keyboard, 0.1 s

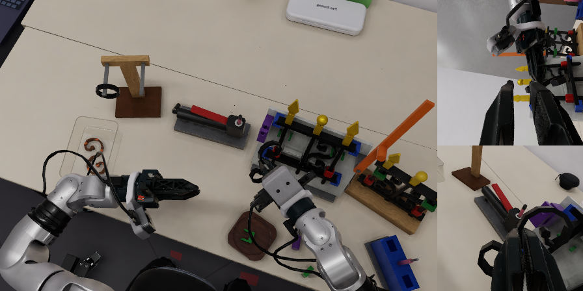R 86 737 244, -48 30 82, 78 -29 56, 4. L -46 705 185, 98 -16 -6, 16 98 -9, 15. Camera 922, 0 93 36, 100 0 0

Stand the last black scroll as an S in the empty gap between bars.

R> d6 f5 w2 i3 e5 l5 x4 L> x1
